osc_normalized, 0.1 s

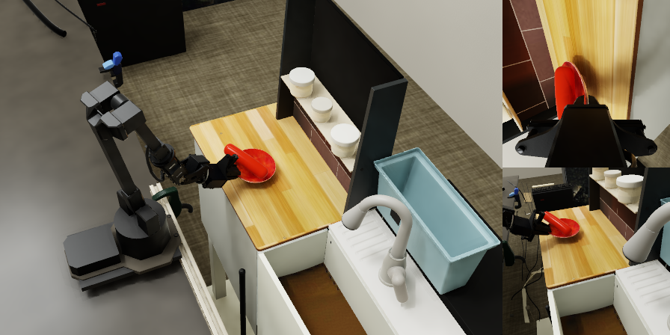R 226 70 38, 81 21 -55, -57 10 -81, 5. Camera -106 -815 1030, 27 64 -72, 92 -39 0

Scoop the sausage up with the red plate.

[-0.005, -0.002, -0.016, -0.056, -0.044, 0.043, 1.00]
